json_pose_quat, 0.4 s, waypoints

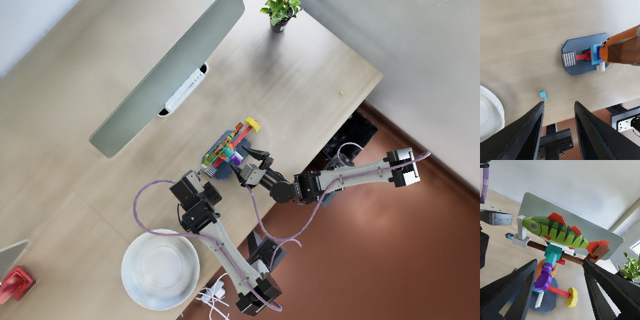R 305 -20 288, 99 7 -15, 13 -91 40, 65. L 317 137 195, 16 -19 -97, -21 -97 15, 41. Camera 240 50 1176, 7 -7 -100, -75 -66 0
{"right": {"position": [0.305, -0.020, 0.288], "rotation": [0.112, 0.737, 0.185, 0.641], "gripper": 0.065}, "left": {"position": [0.317, 0.137, 0.195], "rotation": [0.085, 0.987, -0.096, 0.092], "gripper": 0.041}}

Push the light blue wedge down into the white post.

{"right": {"position": [0.303, -0.018, 0.275], "rotation": [0.070, 0.758, 0.077, 0.644]}, "left": {"position": [0.311, 0.173, 0.139], "rotation": [0.029, 0.999, -0.041, -0.011], "gripper": 0.042}}
